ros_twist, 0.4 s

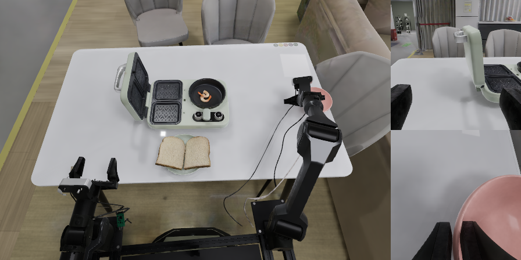R 534 -493 46, 59 -27 -76, -9 -96 27, 6. L 184 286 198, 100 -4 -1, -4 -100 -3, 83. Camera -109 -33 884, 51 1 -86, -1 -100 -2

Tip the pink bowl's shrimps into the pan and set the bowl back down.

right_twist: {linear: {x: 0.000, y: 0.000, z: 0.001}, angular: {x: -0.01, y: 0.00, z: 0.01}}
right_gripper: {position: 0.000}
left_twist: {linear: {x: 0.000, y: 0.000, z: 0.000}, angular: {x: 0.00, y: 0.00, z: 0.00}}
left_gripper: {position: 0.083}
